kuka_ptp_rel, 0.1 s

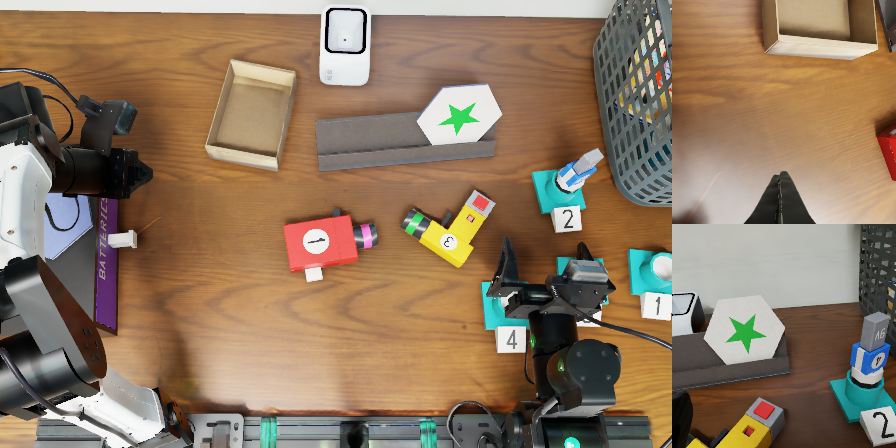R joints -1 1 0 -5 2 4, 243 -256 182, 100 -4 -8, -4 -100 -4, 98. L joints 22 102 77 -56 34 29, 365 300 137, 33 -46 -82, -25 -88 40, 0. Camera 26 34 900, 33 -2 -94, 0 -100 2

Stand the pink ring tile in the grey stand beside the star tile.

L: PTP_REL {A1 1.92, A2 0.37, A3 0.91, A4 -1.53, A5 -1.48, A6 0.24}
